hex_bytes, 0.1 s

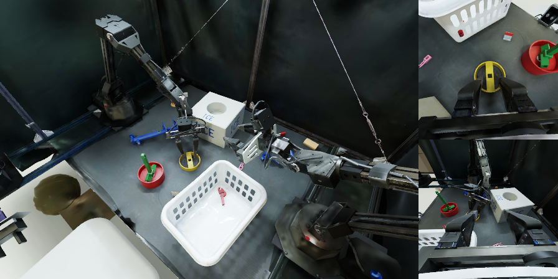R 76 457 454, -67 24 70, 72 -5 70, 61. L -79 624 495, 14 70 -70, -98 -1 -21, 30. Camera 654, 0 73 68, 100 0 0

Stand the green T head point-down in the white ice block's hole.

8407DA89581476F7BD8F281880B78880280381385C
